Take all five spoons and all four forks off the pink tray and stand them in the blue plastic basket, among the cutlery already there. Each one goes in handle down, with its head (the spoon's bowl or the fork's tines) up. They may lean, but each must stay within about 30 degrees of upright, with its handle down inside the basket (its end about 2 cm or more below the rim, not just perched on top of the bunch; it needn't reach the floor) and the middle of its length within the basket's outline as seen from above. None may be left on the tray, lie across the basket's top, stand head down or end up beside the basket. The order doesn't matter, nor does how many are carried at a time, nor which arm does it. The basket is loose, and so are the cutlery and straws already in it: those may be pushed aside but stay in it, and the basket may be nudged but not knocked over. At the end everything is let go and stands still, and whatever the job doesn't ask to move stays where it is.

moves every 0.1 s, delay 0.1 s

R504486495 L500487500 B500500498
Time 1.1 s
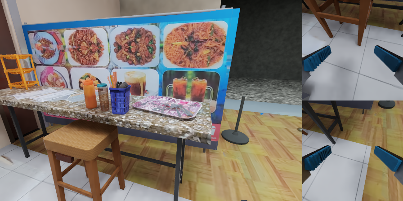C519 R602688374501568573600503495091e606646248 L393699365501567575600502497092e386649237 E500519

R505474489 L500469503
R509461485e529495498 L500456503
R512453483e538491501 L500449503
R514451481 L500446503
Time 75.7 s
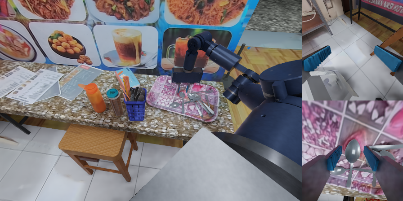C549 R549664408499600500600501499046e599598362 L336712256449566555575503566091e422638165 E458550

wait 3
R500501500
R499502500
R499502500
R500502500
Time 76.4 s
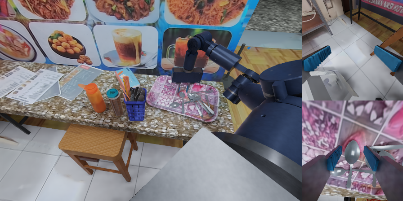C549 R549664408500600501600500499046e599597362 L336712256449566555575503566091e422638165 E458550

R499502500
R499502500
R499502500
R500502500
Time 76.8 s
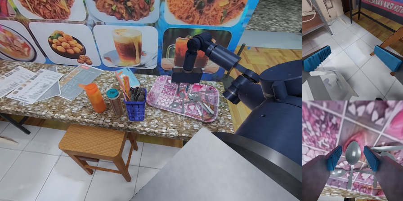C549 R548665408499600501600501499046e599598362 L336712256449566555575503566091e422638165 E458550

R500503499500499500500
R500503499
R500502500
R500502500
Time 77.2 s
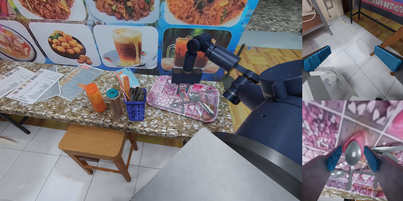C549 R548666408499600501600501499046e599598362 L336712256449566555575503566091e422638165 E458550

R500503500
R500503500
R500502500
R500502500
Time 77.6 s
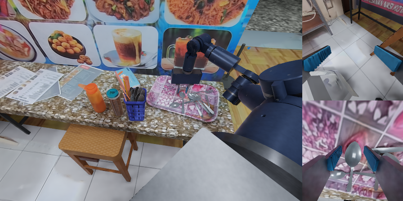C549 R548667408499600501600501499046e599598362 L336712256449566555575503566091e422638165 E458550

R500503500
R499503500
R500502500
R500502500
